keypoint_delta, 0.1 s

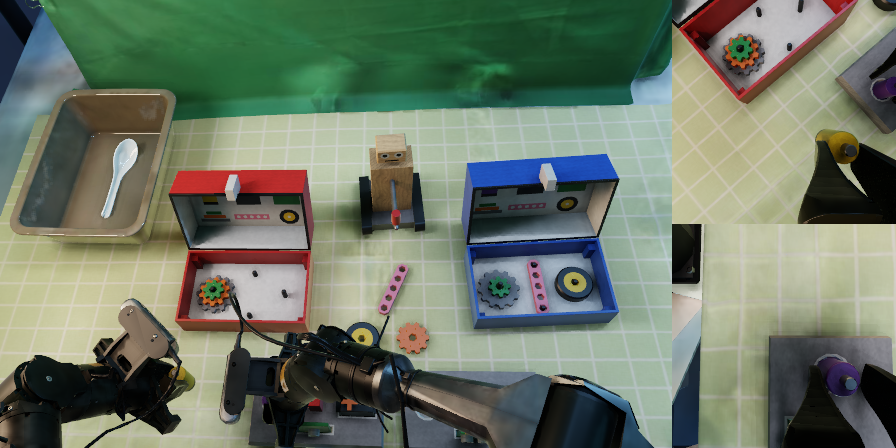R -156 809 179, -42 91 3, 4 -1 100, 38. L -277 731 190, 29 91 30, 71 1 -70, 23. Camera 851, -7 87 49, 100 8 0

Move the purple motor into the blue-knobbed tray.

R500499500499500504499501494 L500500500483500516516500483
